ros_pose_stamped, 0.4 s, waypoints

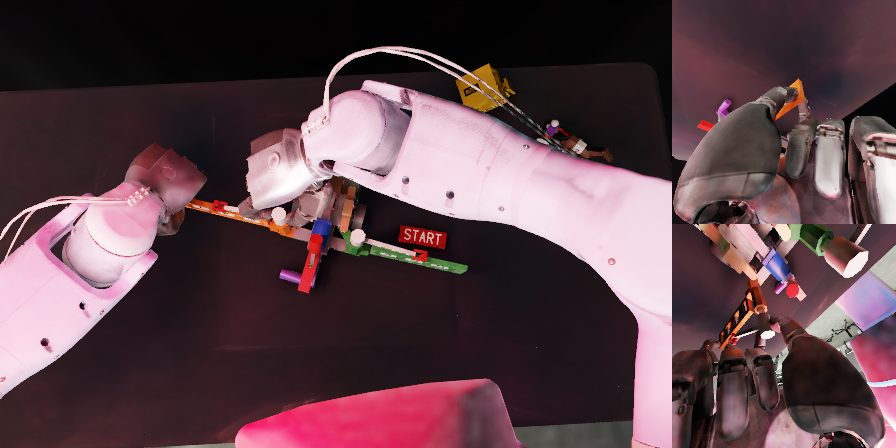R 423 81 158, -15 10 -98, -37 -93 -4, 16, tips -49 -76 197, -45 -100 197, -28 -75 101, -8 -76 93, 11 -84 84. L 480 226 95, 9 19 -98, 94 -34 2, 6, tips -43 88 190, -42 101 189, -28 79 97, -7 80 91, 12 87 82. Camera 240 24 946, 20 -2 -98, -11 -99 0
right_pose: {position: {x: 0.4228, y: 0.0813, z: 0.1582}, orientation: {x: -0.979, y: 0.185, z: 0.083, w: 0.034}}
right_gripper: {position: 0.0161}
right_thumb: {thumb_x: -0.0487, thumb_y: -0.0761, thumb_z: 0.1967}
right_index: {index_x: -0.0455, index_y: -0.1003, index_z: 0.1967}
right_middle: {middle_x: -0.0282, middle_y: -0.0746, middle_z: 0.1009}
right_ring: {ring_x: -0.0083, ring_y: -0.0757, ring_z: 0.0926}
right_little: {little_x: 0.0113, little_y: -0.0839, little_z: 0.0837}
left_pose: {position: {x: 0.4796, y: 0.2259, z: 0.0951}, orientation: {x: -0.814, y: -0.571, z: -0.092, w: 0.053}}
left_gripper: {position: 0.0065}
left_thumb: {thumb_x: -0.0426, thumb_y: 0.0875, thumb_z: 0.1902}
left_index: {index_x: -0.0423, index_y: 0.1012, index_z: 0.1889}
left_middle: {middle_x: -0.0276, middle_y: 0.0788, middle_z: 0.0966}
left_ring: {ring_x: -0.0069, ring_y: 0.0802, ring_z: 0.0907}
left_little: {little_x: 0.0124, little_y: 0.0867, little_z: 0.0822}

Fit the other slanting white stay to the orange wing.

right_pose: {position: {x: 0.4228, y: 0.0812, z: 0.1582}, orientation: {x: -0.978, y: 0.186, z: 0.083, w: 0.034}}
right_gripper: {position: 0.0308}
right_thumb: {thumb_x: -0.0516, thumb_y: -0.0704, thumb_z: 0.1988}
right_index: {index_x: -0.0473, index_y: -0.1053, index_z: 0.1987}
left_pose: {position: {x: 0.4796, y: 0.2260, z: 0.0950}, orientation: {x: -0.814, y: -0.572, z: -0.090, w: 0.051}}
left_gripper: {position: 0.0185}
left_thumb: {thumb_x: -0.0450, thumb_y: 0.0831, thumb_z: 0.1926}
left_index: {index_x: -0.0435, index_y: 0.1050, index_z: 0.1908}
left_middle: {middle_x: -0.0278, middle_y: 0.0789, middle_z: 0.0964}
left_ring: {ring_x: -0.0069, ring_y: 0.0801, ring_z: 0.0908}
